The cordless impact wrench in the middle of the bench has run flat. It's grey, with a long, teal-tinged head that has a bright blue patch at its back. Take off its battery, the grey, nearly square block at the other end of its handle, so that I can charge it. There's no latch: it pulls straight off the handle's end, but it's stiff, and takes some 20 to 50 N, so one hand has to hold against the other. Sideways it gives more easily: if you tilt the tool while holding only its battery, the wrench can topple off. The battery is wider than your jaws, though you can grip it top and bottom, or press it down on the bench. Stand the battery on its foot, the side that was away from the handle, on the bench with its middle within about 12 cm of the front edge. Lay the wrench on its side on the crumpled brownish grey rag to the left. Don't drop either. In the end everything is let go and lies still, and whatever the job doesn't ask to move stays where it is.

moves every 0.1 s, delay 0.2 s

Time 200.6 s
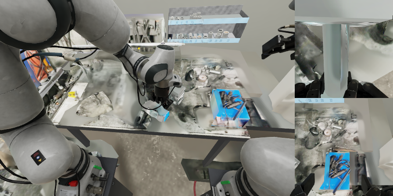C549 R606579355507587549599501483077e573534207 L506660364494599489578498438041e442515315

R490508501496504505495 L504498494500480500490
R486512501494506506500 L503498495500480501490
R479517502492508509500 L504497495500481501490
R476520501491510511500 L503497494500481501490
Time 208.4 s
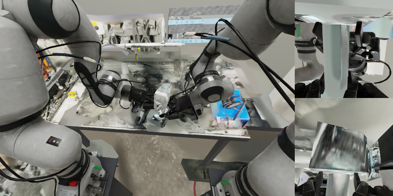C549 R504657359414551504495500400061e568515306 L513633356593500464536504593041e430523338

R503508500 L499489501
R503508500 L499494500
R503508500 L499495500
R503508500 L500494501
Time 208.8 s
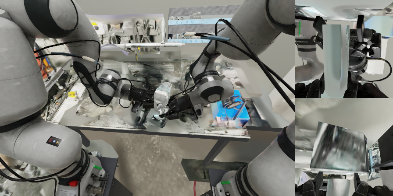C549 R504658359414551504495500400061e568516306 L513631356593499464536505593041e430523337

R503508500 L500495501
R503508500 L500497501
R503508500
R503508500
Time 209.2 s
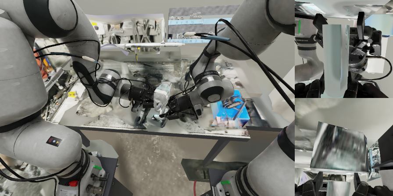C549 R504658359414551504495500400061e568516306 L513630356593498464536505593041e429522336

R503508500
R503508500
R503508500
R503506500 L500490500
R503504500 L500479500
R503501500 L487476504502500505490
R503499499 L474482508504499510490
R501498499 L472490508504499510490
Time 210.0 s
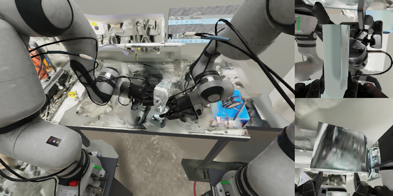C549 R504658359415552504495500400061e568515306 L512624357593499464536505593041e427518331

R501496499 L473496507503500509490
R502495499 L473505508504501511490
R503494499 L465507513505500513490
R502496499 L478500508503500507490
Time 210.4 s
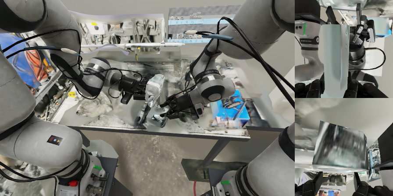C549 R505655359415552504495500400061e568514304 L498623361592518465535504594041e422512319

R509495499 L480501506503500507490
R517493498 L476506508504501510490
R523489498 L463505514506500514490
R513493498 L476498509503500507490
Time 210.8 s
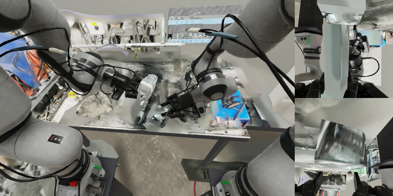C549 R509653359415553504495500400061e570513301 L490624364589530466535504594041e419509314

R513493498499500499528 L480502507503500507490
R517491498499500499528 L476506509504500510490
R525485499500500500526 L463505516506499514490
R515490498500500501516 L477498510503500507490
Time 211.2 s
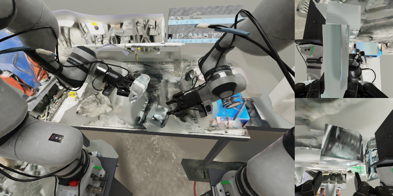C549 R516650359416554504495500400074e573511297 L479626367584544468534504594041e417508308

R515491497500499500506 L480503508503500507490
R519487497 L475508511504500510490
R529479499 L463508517506500513490
R518485498 L477500510504500507490
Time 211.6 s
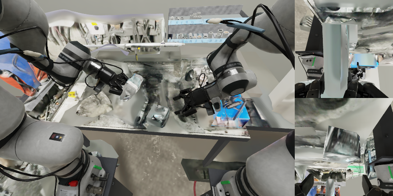C549 R523645358416553504496500400089e577509291 L468628371577556471533504594041e415507304

R514490497 L480505510504500507490
R516489498 L475510512505500510490
R526482499 L464511516506500513490
R517487498 L477504510504500508490
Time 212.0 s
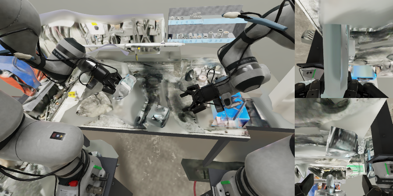C549 R532639358416553504496500400089e581507284 L457631374569567474533503594041e414506302

R509494497 L479505510504500508490
R506496499 L475510513505500510490
R510493500 L465514516506500513490
R508493500 L476508511504500508490
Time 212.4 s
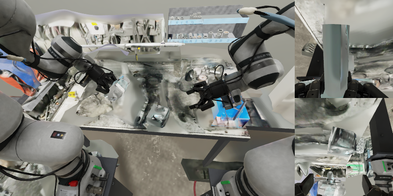C549 R538634357415553504496500400089e583506279 L446635378560577477533502595041e414506300

R502498499 L478510511504500508490
L474513514505500510490
L466517516506500512490
L477510512504500508490
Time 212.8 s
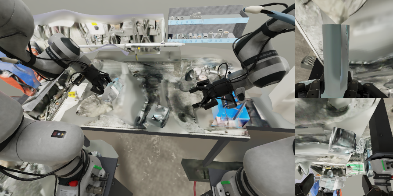C549 R540632357415553504495500400089e583506277 L436640381549585482532502595041e413506301

L478510512504500508490
L473512515505501510490
L466517517506501512490
L476511512505501508490
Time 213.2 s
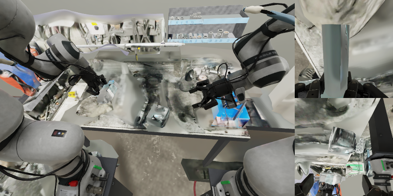C549 R540632357415553504496500400089e583506277 L425645384538591486531502595041e413507303

L478510512505500508490
L473511514505501510490
L465516517506501513490
L476511513505501509490
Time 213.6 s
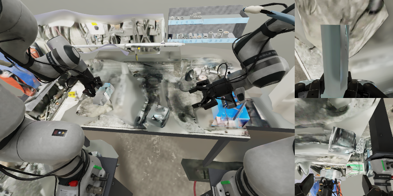C549 R539632357415553504495500400089e583506277 L415651388526596491531501595041e413507307

L480512513505501508490
L477515514505501509490
L470521517506501511490
L481526513504501507490
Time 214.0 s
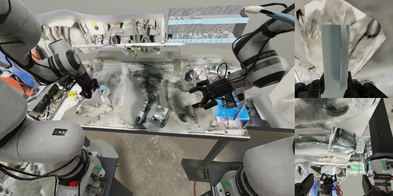C549 R539633357415553504495500400089e583506277 L405658391514599495531501595041e413509313

L492528509503501503490
L499524508
L499518510503502501490
L499505509503502500490
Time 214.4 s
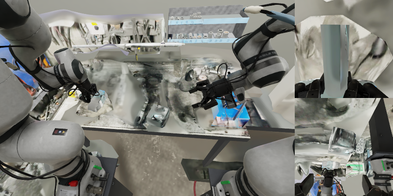C549 R539633357415553504495500400089e583506277 L400670392508600496531501595041e412512322

L498503507
L498501507502501501514
L498501506502501502514
L498501506502501502514
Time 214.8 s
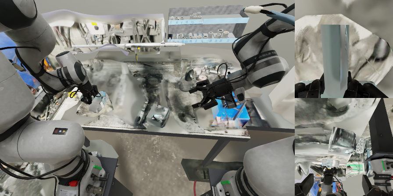C549 R539633357415553504495500400089e583506277 L400671392509600497531500595041e412514325

L498501505502502501508
L499502502
L499501502
hold
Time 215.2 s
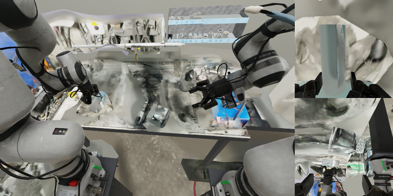C549 R539633357415553504495500400089e583506277 L400671394508600498532499595055e413514325

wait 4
L498497500
L496494501
L496487500
L498481499
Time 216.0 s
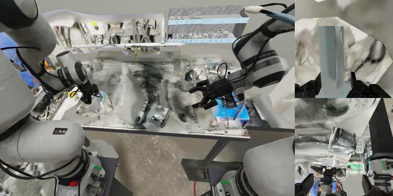C549 R539633357415553504495500400089e583506277 L399670394508600499532498595055e412513324

L499471498
L498465496
L498474496
L499476491499499501535
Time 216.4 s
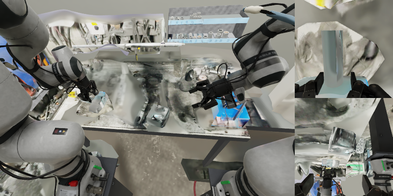C549 R539633357415553504495500400089e583506277 L398660395509600499532498595055e412510316

L500476488499499501535
L500472488500500500532
L499476488500500500522
L499485490499500501513
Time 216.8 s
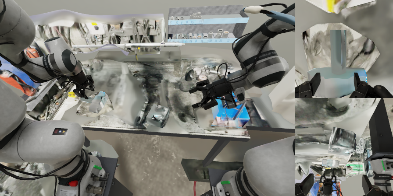C549 R539633357415553504495500400089e583506277 L398649392508600499532498595076e412507305

L500486492
L499486493
L499490494
L500495495
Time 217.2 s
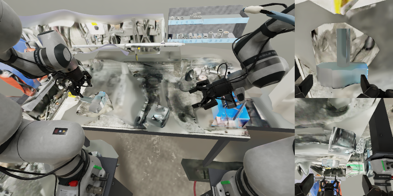C549 R539633357415553504495500400089e583506277 L398643389508600499532498595089e411506297

L500495496
L500494495
L499492495
L500492494
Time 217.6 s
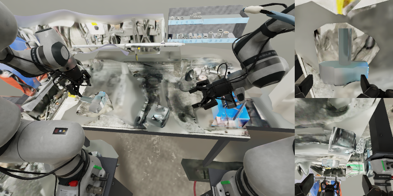C549 R539633357415553504495500400089e583506277 L398641388508600499532498595089e411506294

L500494495
L500496496
L499499497
L499500498
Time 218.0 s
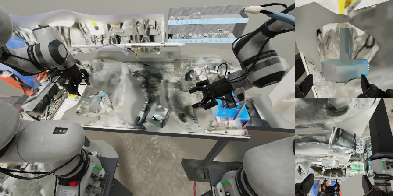C549 R539633357415553504495500400089e583506277 L398638387508600499532498595089e412505291

hold
hold
hold
hold
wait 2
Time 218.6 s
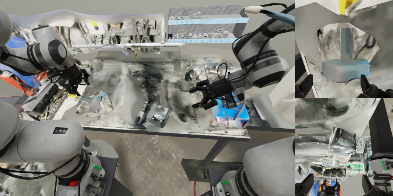C549 R539633357415553504495500400089e583506277 L398639387508600499532499595089e412505291

hold
hold
hold
hold
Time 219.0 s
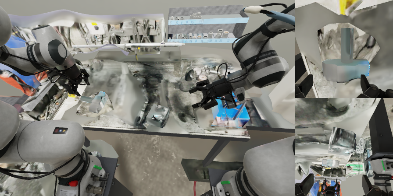C549 R539633357415553504495500400089e583506277 L398638387508600499532499595089e412505291

hold
hold
hold
hold
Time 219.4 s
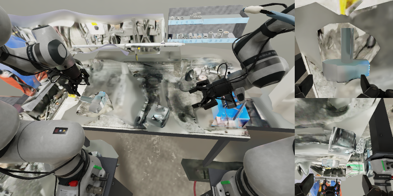C549 R539633357415553504495500400089e583506277 L398638387508600499532499595089e412505291

done
